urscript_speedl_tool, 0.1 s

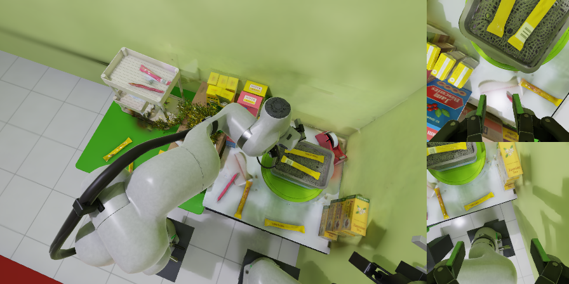R 387 627 -94, 15 97 21, 82 0 -57, 91. L 225 866 309, 16 99 3, 17 0 -98, 40. Camera 1134, 0 93 36, 100 0 0

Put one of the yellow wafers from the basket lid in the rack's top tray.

speedl(in_tool([0.000, 0.000, 0.000, 0.00, 0.00, 0.00]), a=5) # right
rq_move(0) # right
speedl(in_tool([0.137, 0.014, 0.055, -0.02, -0.10, 0.37]), a=5) # left
rq_move(140) # left
